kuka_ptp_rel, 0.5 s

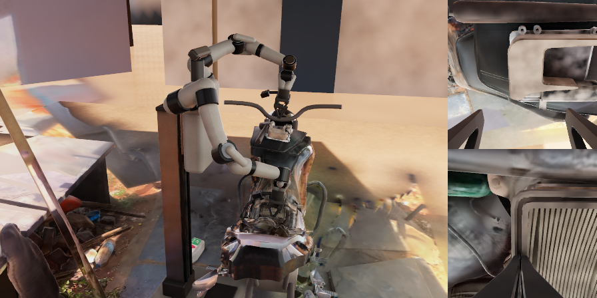R joints -24 16 -49 -72 -78 -57 -66, 400 -45 765, -13 -6 -99, -13 99 -5, 1. L joints -112 57 -108 -84 -19 -71 -53, 355 292 1157, -13 14 -98, -5 99 15, 71. Torso joints 720. Base. Camera 666 -1638 1674, -28 90 -34, 95 30 0

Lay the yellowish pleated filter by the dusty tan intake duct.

R: PTP_REL {A1 -2.25, A2 5.28, A3 -0.06, A4 -2.29, A5 2.67, A6 -1.62, A7 -0.75}
R: GRIP(0.0)
L: GRIP(71.7)
SET_base({forward 0.0, left 0.0, turn_left 0.10})
